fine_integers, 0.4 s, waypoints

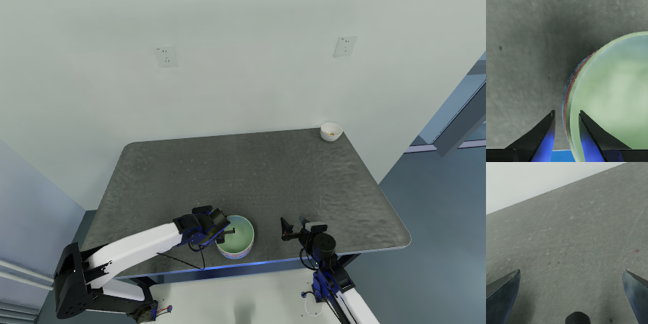R 229 -232 120, 92 29 -27, 17 -90 -40, 85. L 193 65 116, 34 -10 -93, 2 -99 12, 20. Camera -120 -28 864, 66 -4 -75, -9 -100 -2
22922,-23189,12036,-22027,1387,-15610,8540,19305,6459,11567,29837,556,5296,2000

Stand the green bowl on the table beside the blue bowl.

22922,-23189,12038,-22027,1387,-15611,8540,19579,6395,11426,29798,535,5284,0
